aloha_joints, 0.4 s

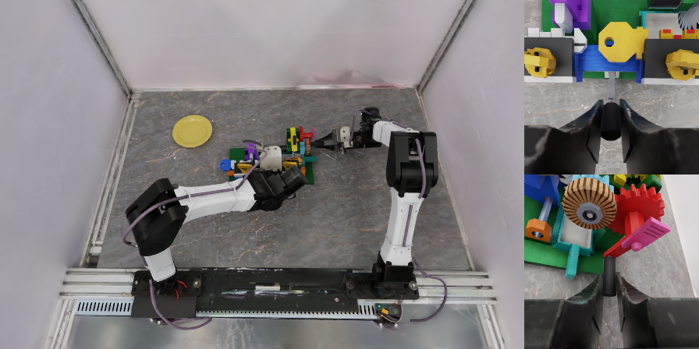R joints -2 130 86 -35 -77 -109, 451 -154 61, 6 97 -22, 87 6 49, 15. L joints -60 102 68 -29 -44 -52, 283 15 91, 76 6 -65, 7 -100 -1, 20. Camera -160 0 962, 48 4 -88, 2 -100 -3
[-1.045, 1.784, 1.189, -0.501, -0.763, -0.914, 0.23, -0.027, 2.266, 1.508, -0.613, -1.338, -1.896, 0.18]

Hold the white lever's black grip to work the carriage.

[-1.032, 1.737, 1.106, -0.407, -0.750, -0.860, 0.00, -0.027, 2.266, 1.508, -0.613, -1.338, -1.896, 0.00]
